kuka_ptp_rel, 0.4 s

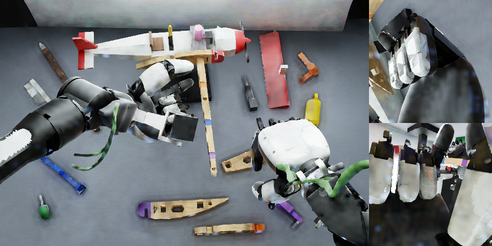R joints -42 -64 44 69 50 -113, 391 -73 79, -1 67 -74, -100 -3 -2, 20, tips 39 95 68, 40 51 74, 25 72 4, 40 72 -9, 54 69 -26. L joints 26 -82 92 -11 35 -85, 574 47 108, 92 -40 3, 2 -1 -100, 39, tips 29 -101 70, 31 -39 71, 17 -69 6, 31 -69 -8, 46 -70 -20. Camera 169 52 745, 44 0 -90, 0 -100 0

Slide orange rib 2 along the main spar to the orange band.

R: PTP_REL {A1 -11.88, A2 1.36, A3 -5.86, A4 -10.50, A5 8.49, A6 12.14}
R: GRIP(26.3)
L: PTP_REL {A1 0.00, A2 0.17, A3 -0.10, A4 0.00, A5 0.00, A6 -0.01}
L: GRIP(44.8)
